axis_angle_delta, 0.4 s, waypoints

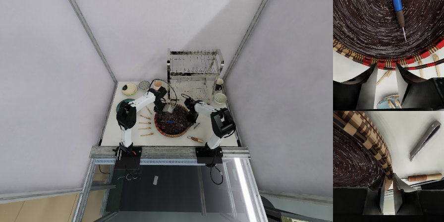R 213 -176 47, -3 -3 -100, -44 -89 4, 14. L 315 71 96, -8 -28 -96, -93 38 -4, 34. Camera -190 -4 979, 50 2 -87, 1 -100 -2

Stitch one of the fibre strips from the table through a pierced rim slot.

right position: -0.1 -0.1 -0.3; rotation: -0.72 0.30 -0.63 0.4; gripper: 0.0
left position: 4.4 7.2 0.8; rotation: 0.32 -0.05 -0.95 22.0; gripper: 3.4
